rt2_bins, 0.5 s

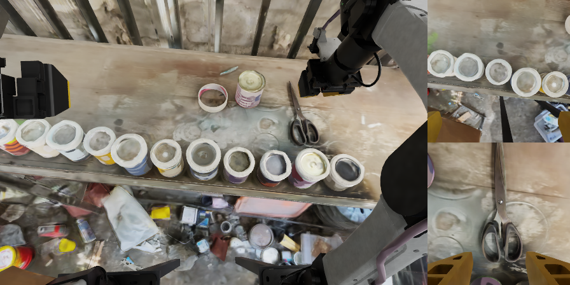R 410 -262 125, 15 1 -99, 4 -100 0, 41. L 273 252 312, 45 -2 -89, 0 -100 2, 94. Camera 78 3 584, 41 -3 -91, -3 -100 2

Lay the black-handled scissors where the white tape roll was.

0 128 128 128 128 128 128 140 128 128 128 128 128 128 0
